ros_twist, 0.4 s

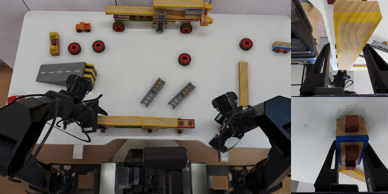R 207 -280 21, 19 -17 -97, 65 76 0, 31. L 201 173 95, -1 -49 -87, 100 -1 -1, 47. Camera -1 33 954, 32 0 -95, 0 -100 0

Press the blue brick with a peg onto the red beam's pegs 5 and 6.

right_twist: {linear: {x: 0.000, y: 0.000, z: 0.000}, angular: {x: 0.00, y: 0.00, z: 0.00}}
right_gripper: {position: 0.000}
left_twist: {linear: {x: 0.054, y: 0.040, z: 0.101}, angular: {x: 0.05, y: -0.29, z: -0.19}}
left_gripper: {position: 0.047}
